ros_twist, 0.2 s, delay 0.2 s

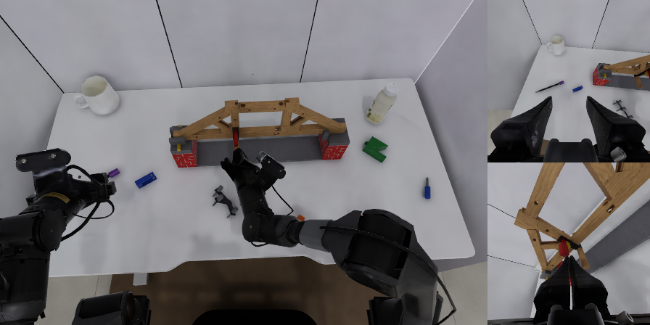R 358 51 147, 93 24 -27, -6 -62 -78, 0. L 231 347 269, 66 13 -73, 19 -98 -1, 59. Camera -5 23 834, 44 2 -90, 1 -100 -2

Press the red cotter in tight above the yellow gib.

right_twist: {linear: {x: 0.000, y: 0.001, z: -0.002}, angular: {x: 0.00, y: 0.00, z: 0.00}}
right_gripper: {position: 0.000}
left_twist: {linear: {x: 0.000, y: 0.000, z: 0.000}, angular: {x: 0.00, y: 0.00, z: 0.00}}
left_gripper: {position: 0.060}
